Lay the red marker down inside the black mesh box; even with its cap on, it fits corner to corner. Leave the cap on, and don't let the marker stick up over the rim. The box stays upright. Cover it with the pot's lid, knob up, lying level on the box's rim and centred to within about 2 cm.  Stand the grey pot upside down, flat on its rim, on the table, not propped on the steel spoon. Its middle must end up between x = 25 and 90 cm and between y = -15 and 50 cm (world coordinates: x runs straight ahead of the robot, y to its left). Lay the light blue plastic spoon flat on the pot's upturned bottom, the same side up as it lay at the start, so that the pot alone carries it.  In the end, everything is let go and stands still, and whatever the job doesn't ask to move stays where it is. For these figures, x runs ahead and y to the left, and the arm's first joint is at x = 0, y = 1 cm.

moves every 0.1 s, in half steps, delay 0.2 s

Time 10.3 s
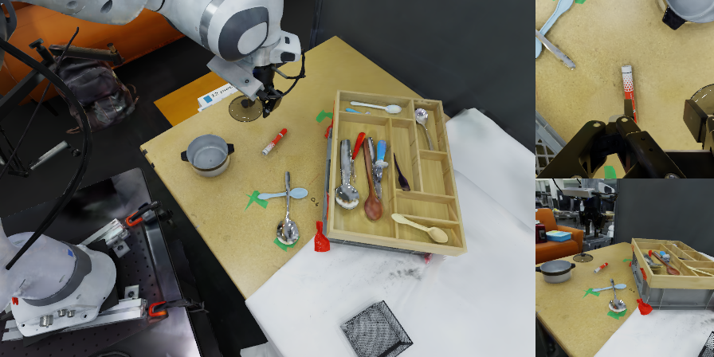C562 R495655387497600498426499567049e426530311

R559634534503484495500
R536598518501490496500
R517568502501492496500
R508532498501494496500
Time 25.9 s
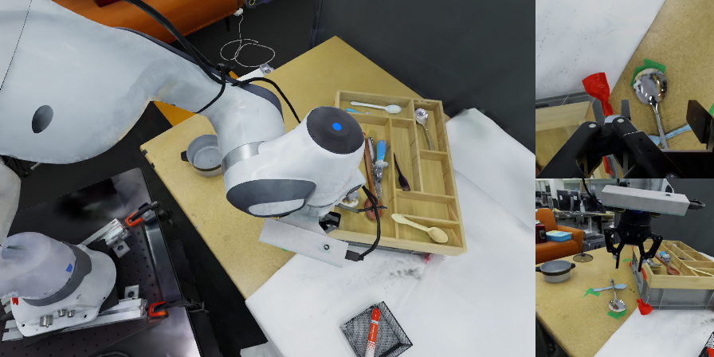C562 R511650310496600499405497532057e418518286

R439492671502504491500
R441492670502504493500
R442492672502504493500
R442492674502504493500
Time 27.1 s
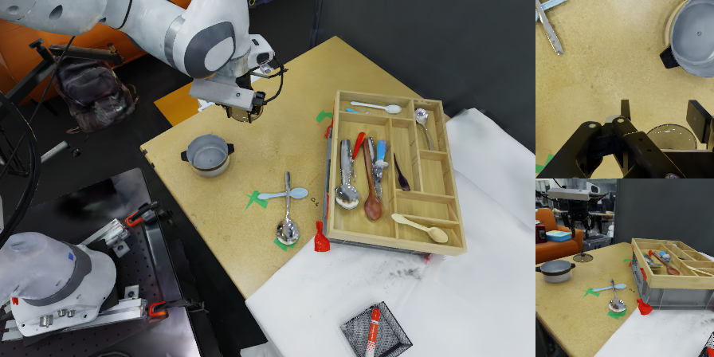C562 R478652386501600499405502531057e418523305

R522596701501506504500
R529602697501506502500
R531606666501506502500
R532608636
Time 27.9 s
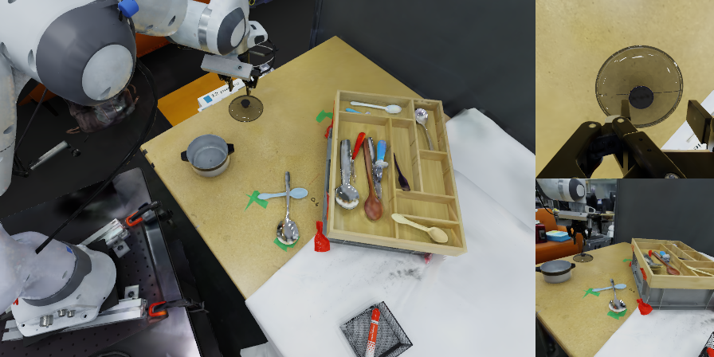C562 R475675426498600499405499531057e433549330

R521512517501504496500
R520508520503504495500
R517510518501504496500
R513512517
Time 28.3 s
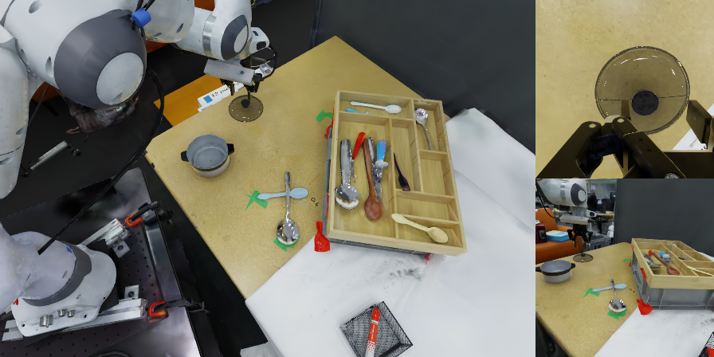C562 R476677426499600499405499532057e435552332

R509512512
R504510509
R503506503
hold
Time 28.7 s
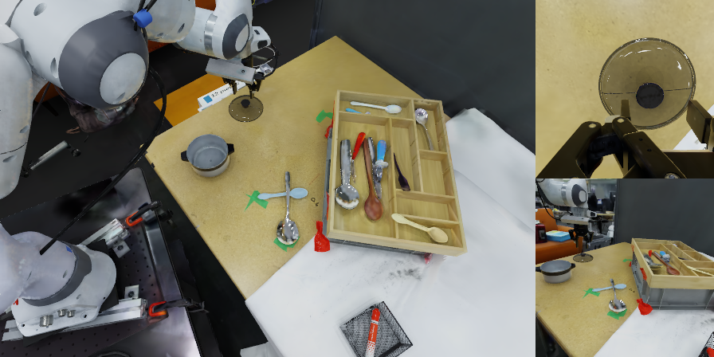C562 R478678428500600499406500533057e435553333

hold
R499496498
R499496498
R497496497
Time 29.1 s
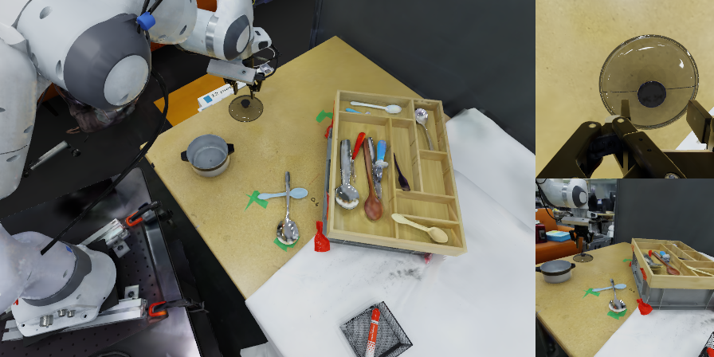C562 R478679428500600499406500533057e435554334

R497496497
R497496497
R497496497
R497496497
R497496497
R497496497
R497496497
R497498497
R497498497
R497500495
R497500495
R497500497
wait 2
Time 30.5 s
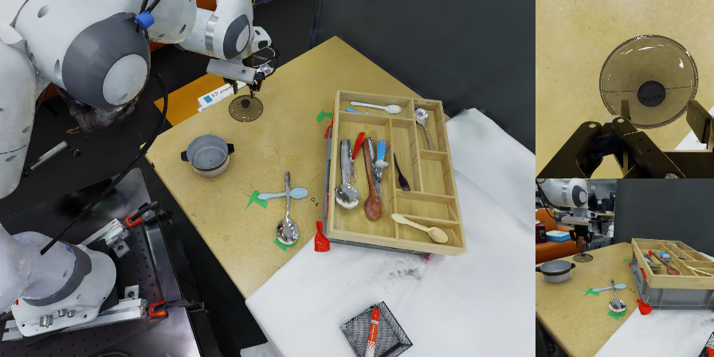C562 R478678428500600499406500533057e435554333

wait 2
R504514507
R510528514
R510550514
R510570516
R509572510
R505566505
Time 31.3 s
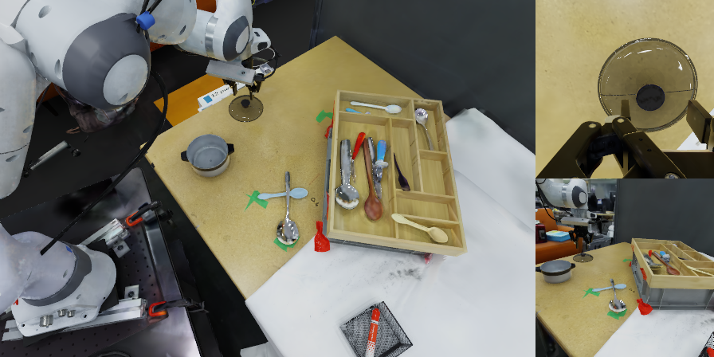C562 R477681427499600499406500533057e435555334

R508546508
R509528510
R509516512
R509510512
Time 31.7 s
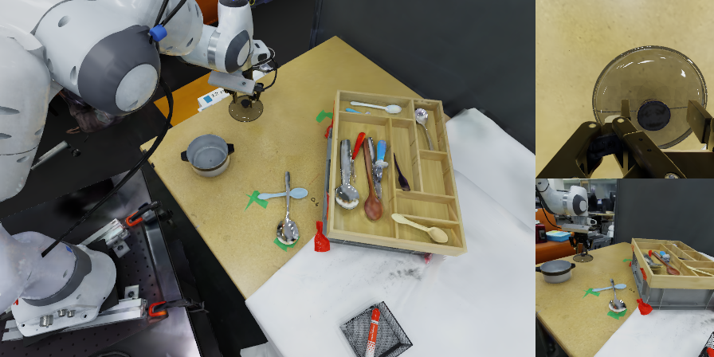C562 R477688426499600499405499533057e436558335

R509510512
R509510512
R509510512501502498460
R507510511502502499460
R506508509502500499460
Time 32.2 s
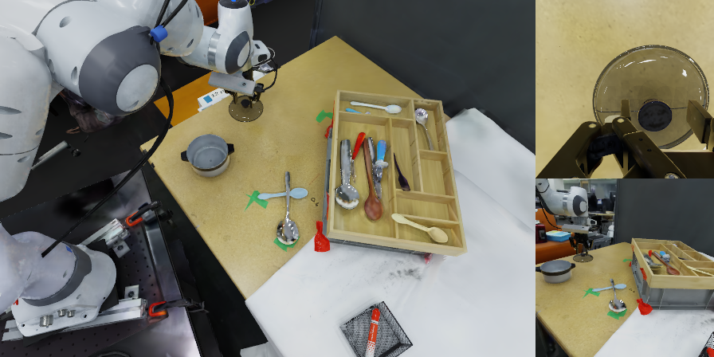C562 R478688427500600499406500533054e436558335

R503506505500500500460
R503502503500500500468
R500502500500500500470
R499502498498500501470
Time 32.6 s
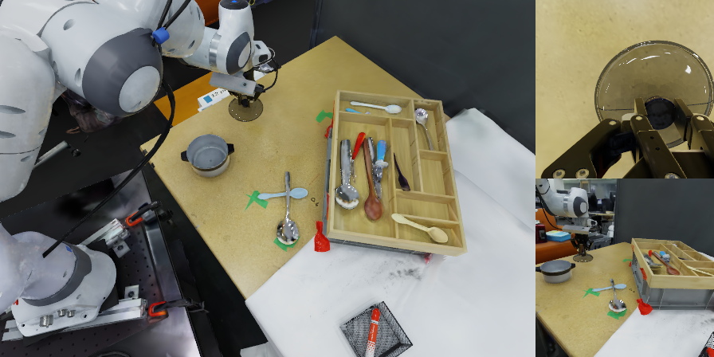C562 R478689428500600500406500533032e436560336

R499502496498500501470
hold
R499502496
R499502496
R499502496
R499502496
R499502496
R499502496
R499502496
R499502496
R499502496
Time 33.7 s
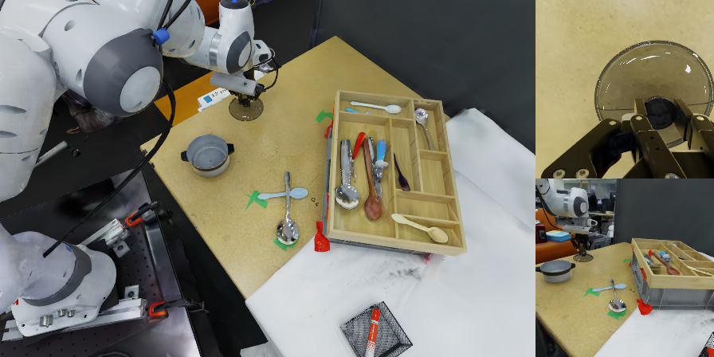C562 R478689428500600500406500533032e436559336

R499502496
R499502496
R499502496
R499502496
R497502497
R492488486
R485476475
R486438469
R488400462
R504358437
R519328414
R525318390
R527318373505498505490
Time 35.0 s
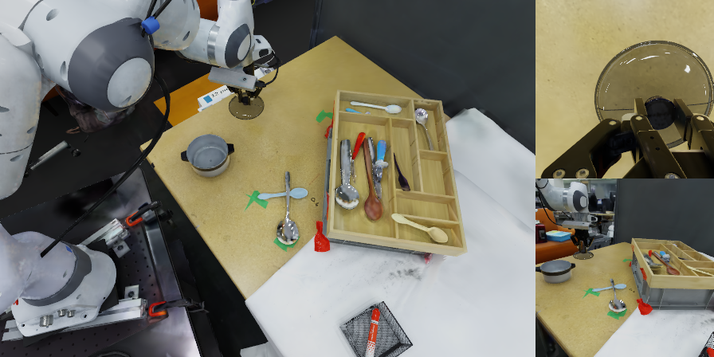C562 R481678423501600497406502534032e435551331

R524326363505496505490
R521336360505494503490
R525352357505494503490
R528366356504492501490
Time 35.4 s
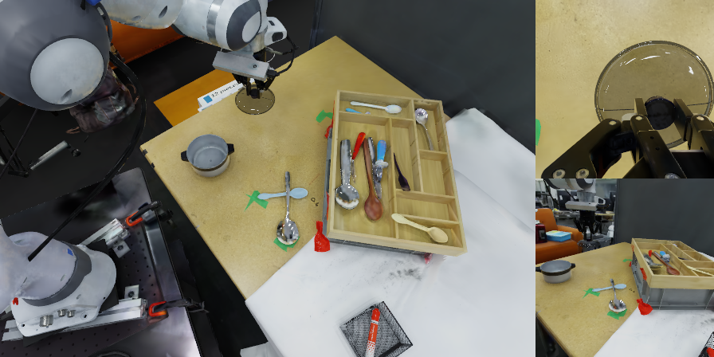C562 R490655406500600497407501536031e431536318

R538390352506492500490
R547410347506492500490
R554438343506494500490
R562456341506494500490
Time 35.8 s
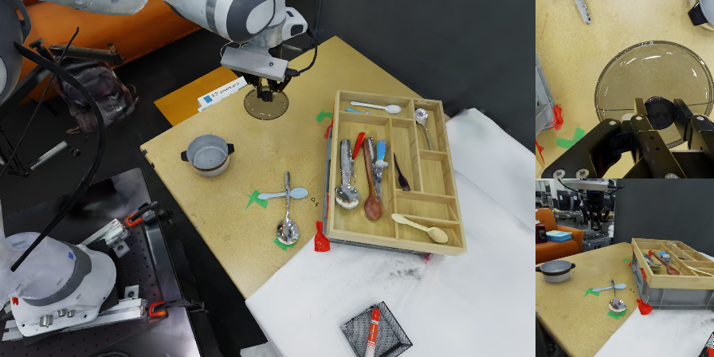C562 R499639385500600497407501536031e425526306

R561472337506494500490
R558478336506494500490
R556482336508492498490
R557480338508492498490
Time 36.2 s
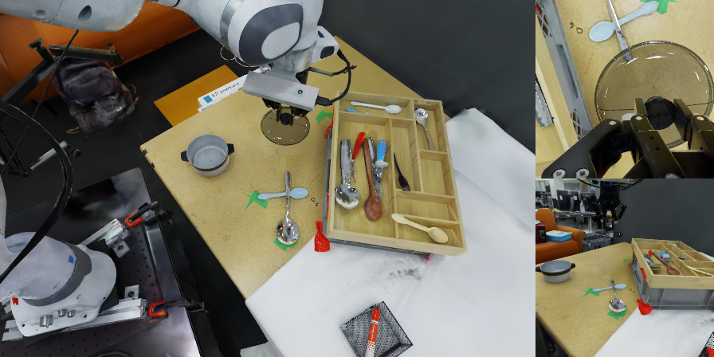C562 R512636360499600496407500536031e422522297

R557480340507492496490
R560480344509494496490
R561480346509494496490
R563480347509494496490
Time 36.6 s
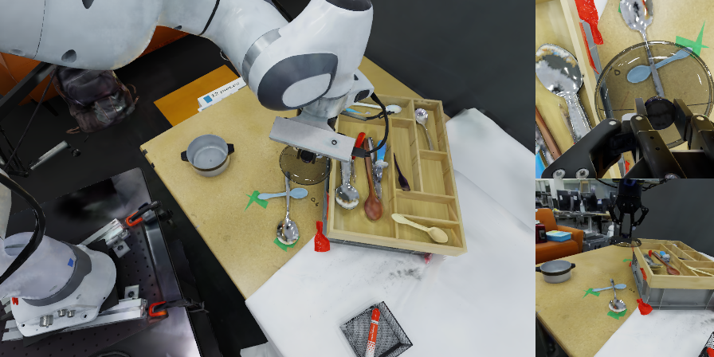C562 R522636333498600496407499536032e423521291

R574482350509492494490
R586482353509492494490
R593496358509492496490
R597512359509494496490
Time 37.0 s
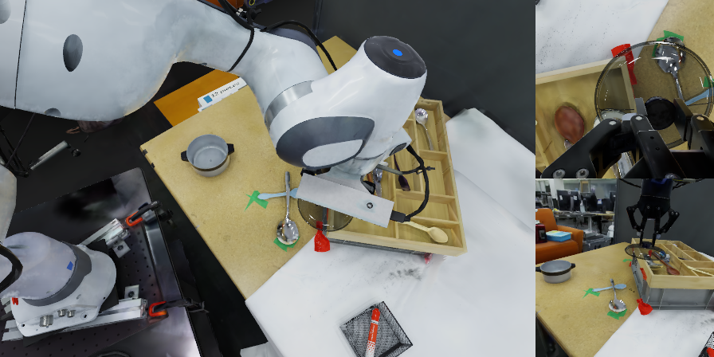C562 R532635307498600496407500536031e426522286

R596536361510494497490
R594552364508494498490
R592572368507492496490
R591584375509492496490
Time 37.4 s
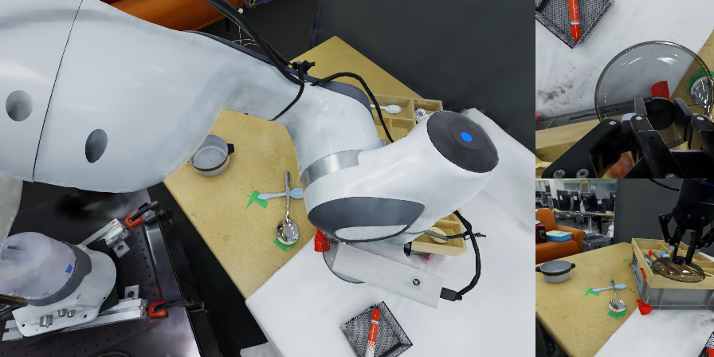C562 R543640282498600496407499536031e434527280

R593596381509492494490
R595602382508494492490
R588598401508494492490
R580594419508494492490
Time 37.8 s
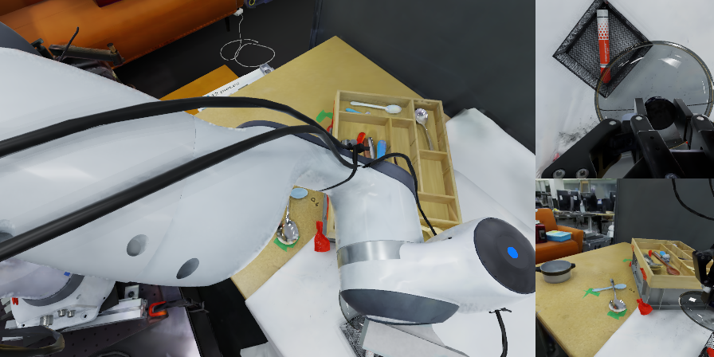C562 R551654261496600496407497535031e445537274

R565574456508494490490
R552554484508494490490
R538532504508494490490
R530516511508494490490
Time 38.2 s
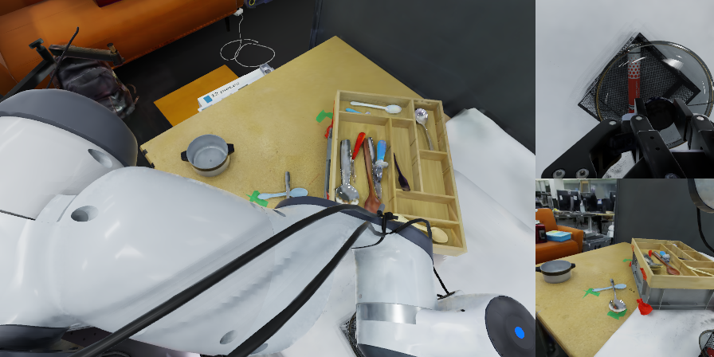C562 R557670249495600496406496535031e454547269

R522504513507496488490
R514502513508496490490
R514502513508496490490
R512502513508496490490
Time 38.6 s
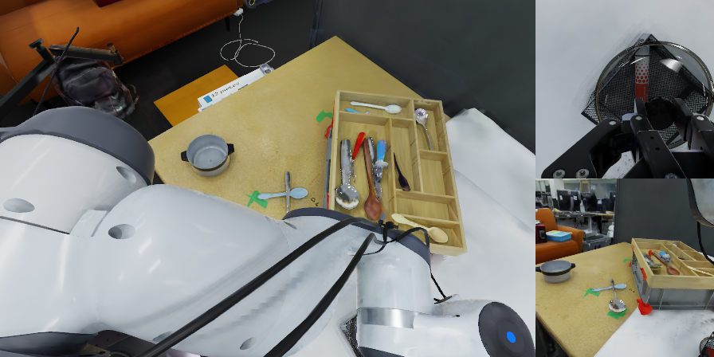C562 R558672249495600496406497535032e456550268

R512502513508496490490
R512502513508496490490
R512502513508496490490
R512502513508496490490
R507500513506496492490
R503500510505496495490
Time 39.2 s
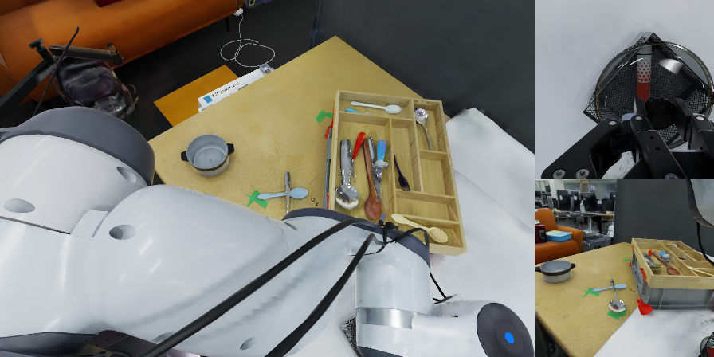C562 R559673249497600498406498534032e456550268

R501500510505498497490
R501498510
R499498511
R499498511503498497522
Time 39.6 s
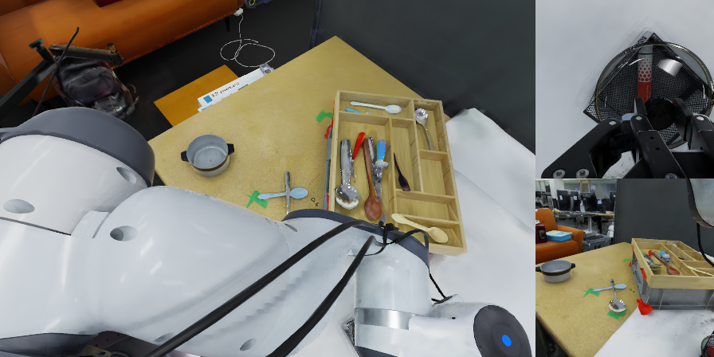C562 R559673250498600498406499534032e456550268

R498498509503498497522
R498498509503498497522
R500494506503498497513
R492476502
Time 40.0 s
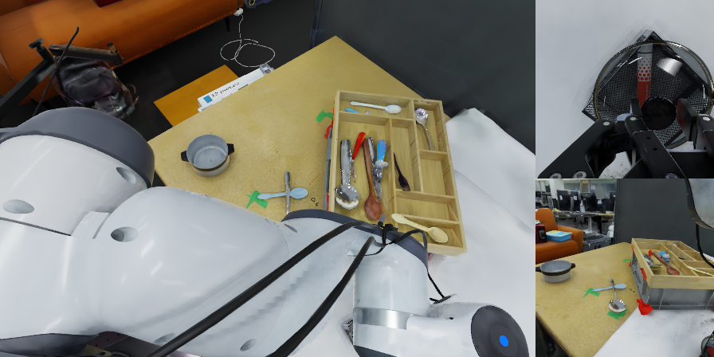C562 R559674251499600499406499533048e456550268

R482460501
R458436515502494501500
R438414533503488503500
R402416561506476509495
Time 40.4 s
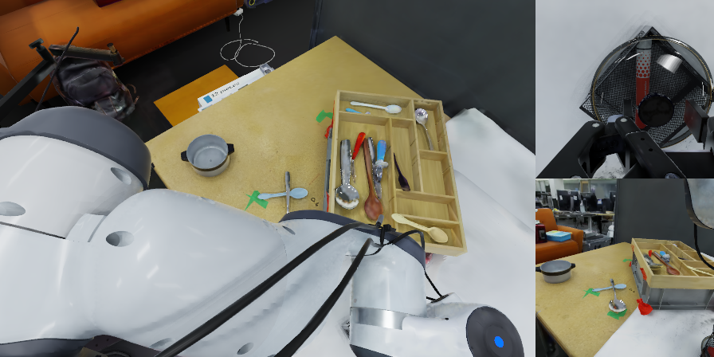C562 R558672251500600500405500532052e454547268

R369424584507468513495
R345440603510462516493
R333450612510460516500
R335460620510458516500
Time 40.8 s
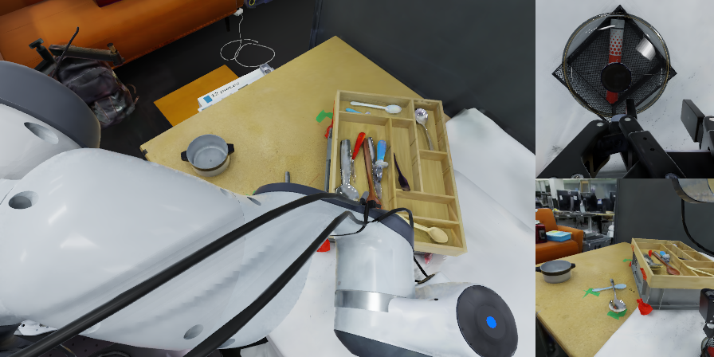C562 R547663262497600504402496519047e446538270

R342464622512458515500
R354468629512458513500
R365472633513458511500
R372476635513458511500
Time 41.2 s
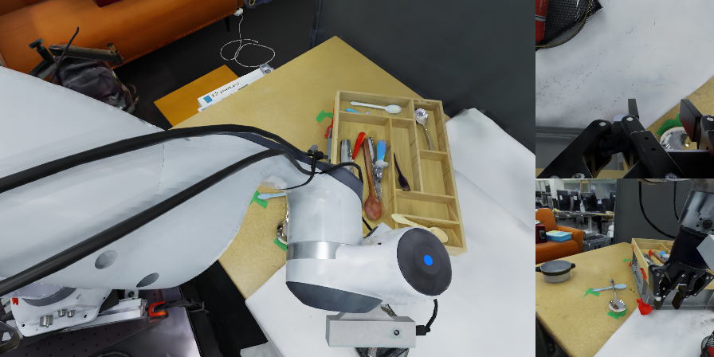C562 R526660282488599509401489496044e435528275

R377478638513458511500
R379478639513458509500
R382478641515458509500
R384478640517458508500
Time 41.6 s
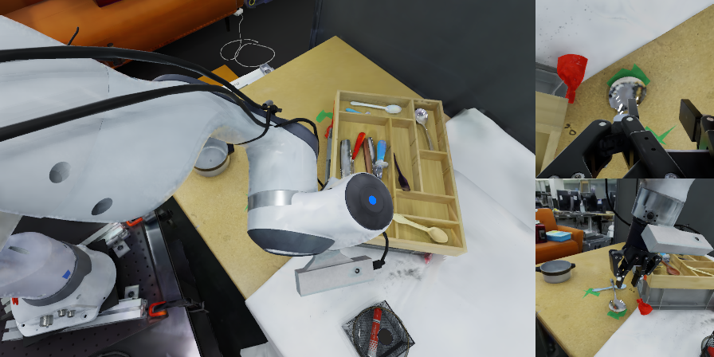C562 R508660305481597514405485474044e427523280

R386478640517458508500
R392480642518460506500
R399482644518460506500
R409488650520460505500
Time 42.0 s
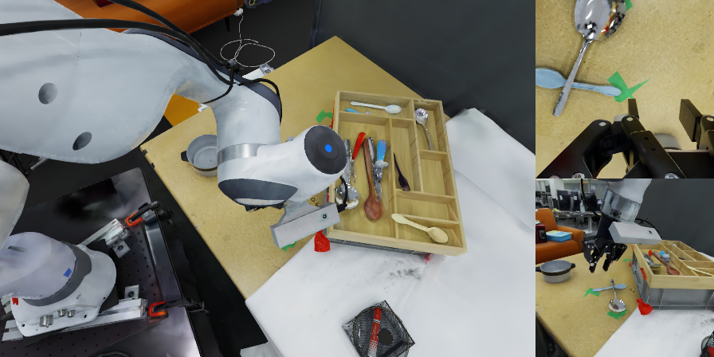C562 R491660328474595518413485453044e422520285

R417494656522458505500
R429508663524460504500
R441524670524460504500
R457542675526462504500
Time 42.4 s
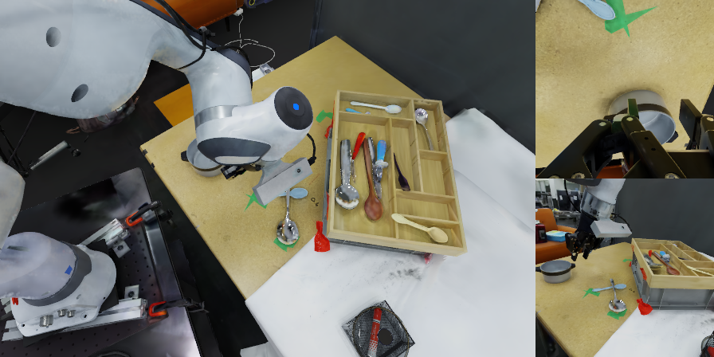C562 R475659350467592522425489434044e422521290

R471552679528464505500
R481560656524470506500
R487566634520478507500
R491560585514486505500
